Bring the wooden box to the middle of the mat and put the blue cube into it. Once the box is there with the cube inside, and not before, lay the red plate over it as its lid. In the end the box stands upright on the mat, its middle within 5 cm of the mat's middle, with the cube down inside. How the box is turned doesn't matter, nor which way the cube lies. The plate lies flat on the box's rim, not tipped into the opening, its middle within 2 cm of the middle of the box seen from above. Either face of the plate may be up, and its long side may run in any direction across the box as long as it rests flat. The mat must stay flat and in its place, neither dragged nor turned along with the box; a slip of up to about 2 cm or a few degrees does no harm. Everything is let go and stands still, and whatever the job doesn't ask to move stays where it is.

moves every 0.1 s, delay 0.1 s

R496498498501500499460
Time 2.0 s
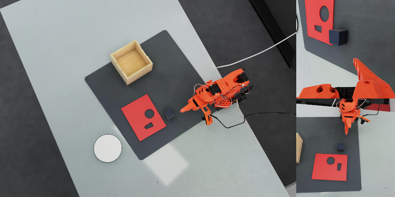C575 R536854332445579473563561549115

R491495494500500498460
R487492492500500498460
R485492491500500498460
R482492490500501497460
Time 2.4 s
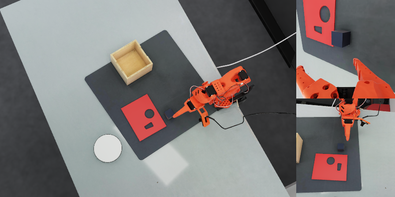C575 R533853331449582475566556550068

R480491490500503495460
R476493492498510494460
R472496495495516493467
R468501500492525491482
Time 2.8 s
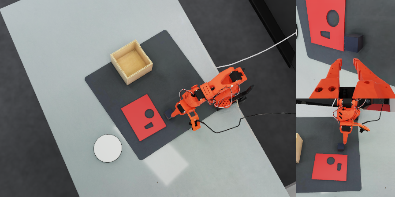C575 R525852328456587479575549544011

R465505503490532490500
R466509507489536490500
R467510509488539490500
R471509508490535492500
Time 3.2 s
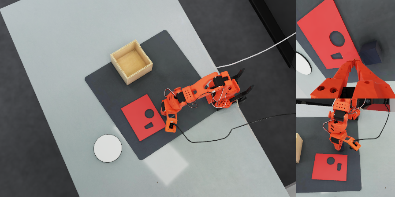C575 R511855330462591487592538496000

R475509508491530493500
R483508506494523494500
R489505503496515495500
R495501501498508497500
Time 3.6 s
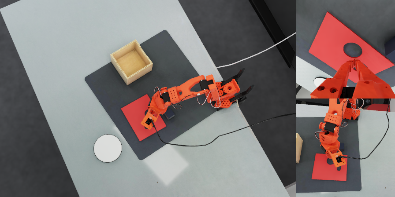C575 R501858333465593491586528457000

hold
R500498499
R501499498
hold
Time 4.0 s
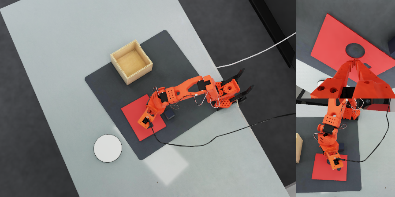C575 R500859334466594492584526453000

hold
hold
hold
R499507500
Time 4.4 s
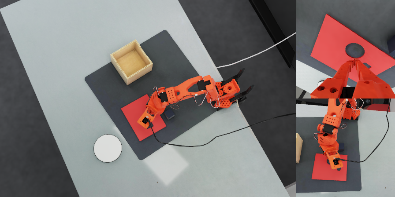C575 R501859334466594492584526452000

R499515500
R500518500
R500516500500500500500
R498509494500498500500
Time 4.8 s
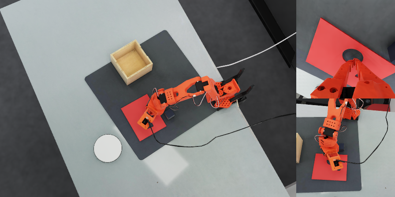C575 R501863334468595492584524452000

R494502488500496501500
R493502485500495501500
R495503483500494500500
R496503483500494499500
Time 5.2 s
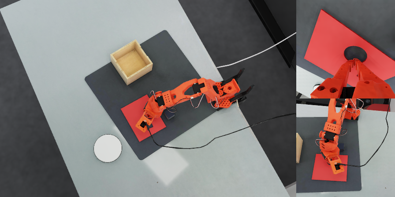C575 R498864330466594491585526454000

R496503483500495498500
R496503484500495498500
R496503484500494499500
R499503490500496499500
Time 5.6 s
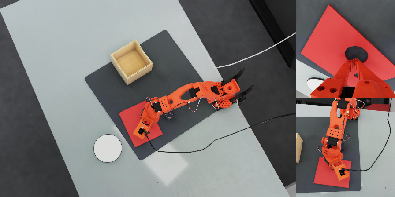C575 R495864324467594489588526460000

R501503496
R501498499500499500500
R501494500500500501500
R501488500
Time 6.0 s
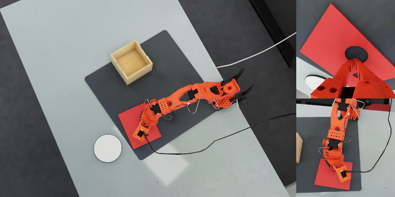C575 R495864323467594488588526461000

R500484500
R499489499
R498494498
R500497499
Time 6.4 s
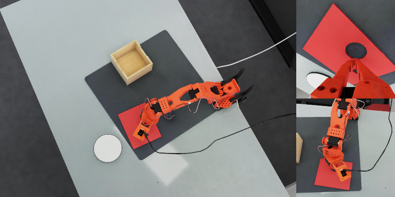C575 R495861323469594489589525461000

R499497499
R499498499
hold
hold
hold
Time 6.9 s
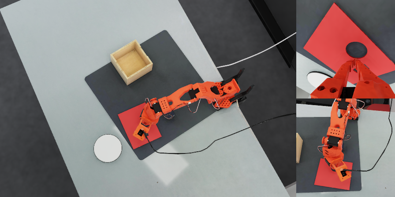C575 R495861323468594488589525461000

R500496508500502501534
R500494515500504501534
R499491530500509501527
R498487542500514502509
R498483552500518503500
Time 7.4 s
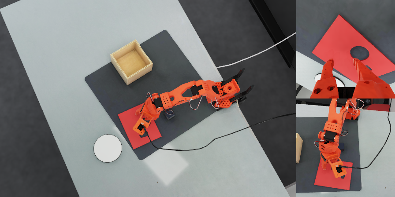C575 R495857330466594491585526454033

R498482556500519503500
R500483559501520501500
R500482559501520501500
R499482553501518502500
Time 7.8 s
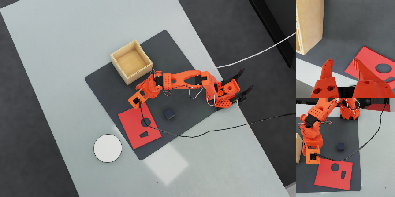C575 R495850352463593501568528432033

R499485548501516502500
R500492535501511500500
R501496525501507500500
R501500512500504499500
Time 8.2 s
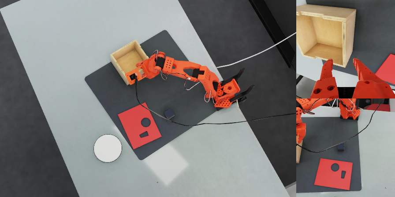C575 R494843369460591510552532421033

R501502505
R500503502
R501503502
R501503501
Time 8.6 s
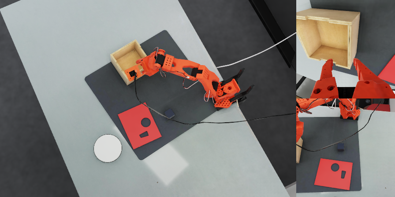C575 R494842371460591511551532420033

R501503501
R501503501
hold
hold
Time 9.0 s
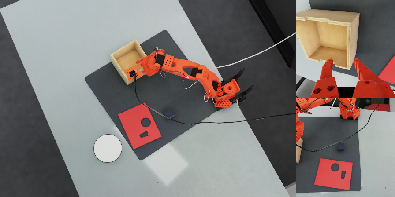C575 R494843371461591511551531420033

hold
R499509501500500498500
R498518502499500497500
R496522503499500498500
R494522504500500499500
R494517505500501500500
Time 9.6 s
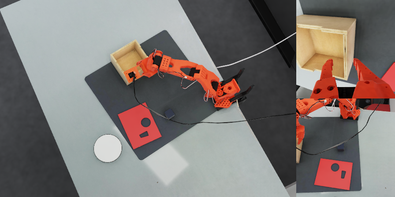C575 R494850372467594510552527419033

R493511506
R494504504501501502467
R495499502501500503467
R496498501501500503478
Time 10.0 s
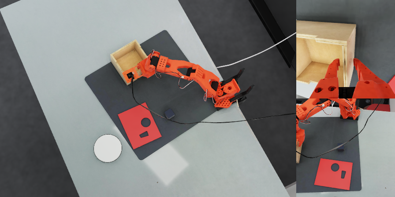C575 R494855373470595509552525418015

R496498500501500502493
R496498500501500502493
R497499500501499502493
R498498500
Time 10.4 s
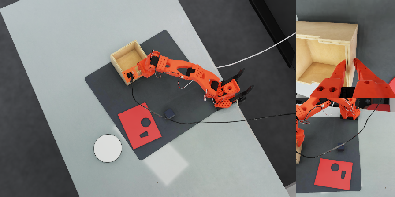C575 R493855374469595510551525418008

R498498500
R498499500
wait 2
R499494501501500502493
R499488501501500504493
R500484500501500504493
R499479499501500503493
R504476495501499503493
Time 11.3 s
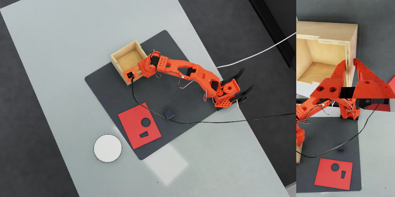C575 R494854373469595510552525418008

R508477492501498503493
R516485486500497500493
R518485483501496502493
R520488478501493503493
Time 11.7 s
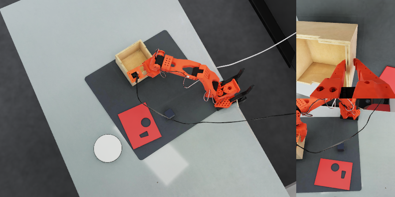C575 R500849370472596508553523419008

R523491476501493503493
R527492473501491503493
R530493470500489503493
R526499473500489504493
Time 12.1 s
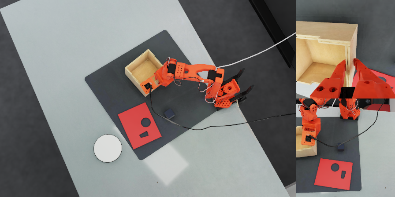C575 R512848360473596505563521425008

R521506478500490504493
R510510488500494504493
R501511496500498504493
R497509499500500503493
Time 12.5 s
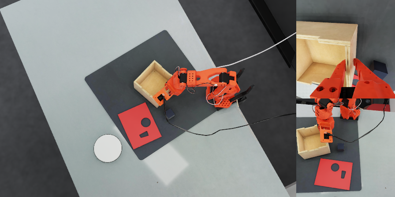C575 R519853353471596502571522433008

R497508499
R498504499500500502519
R500501500500500501519
R500500500500500500516
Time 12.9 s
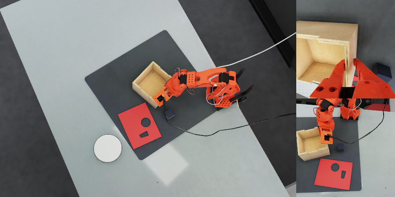C575 R518855353467594502570526433016

R500499499500500500505
hold
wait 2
R502500498
R504500497500498500500
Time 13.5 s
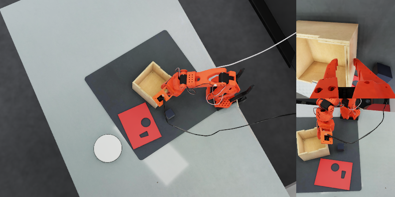C575 R518855353466594502570526433026

R503500497
R502501499
hold
hold
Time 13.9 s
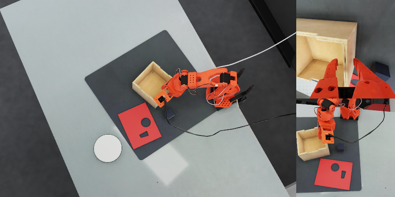C575 R518855352466594501570527434026

R501492499
R502484499
R504476493498502498500
R505473487496503496500
R506479479494505495527
